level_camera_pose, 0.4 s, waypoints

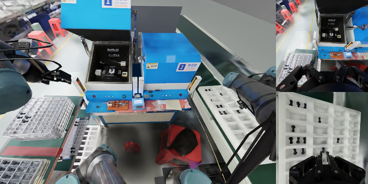R 714 576 369, 27 96 2, 96 -27 10, 19. L -339 327 328, -4 87 49, 100 1 6, 88. Camera 750, 1 76 65, 100 -2 0
R679644342527596502596473510019 L415582332496587549600501506088

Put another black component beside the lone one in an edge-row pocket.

R682658343523597502597477510018
